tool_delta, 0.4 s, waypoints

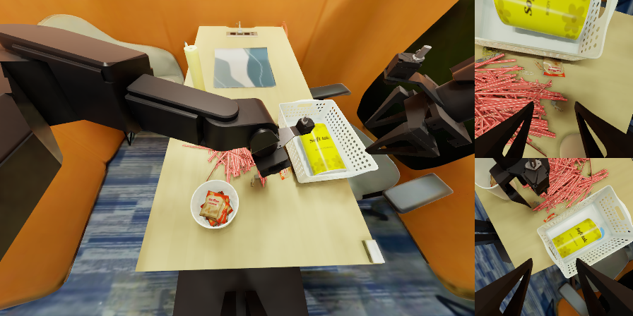R 265 223 184, -34 93 15, 40 0 92, 69. L 94 347 198, 37 92 10, 28 -1 -96, 65. Base. Camera 444, 1 86 51, 100 -1 0

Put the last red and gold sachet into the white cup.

R500500500500500500499 L516495524502505489499 B500500500
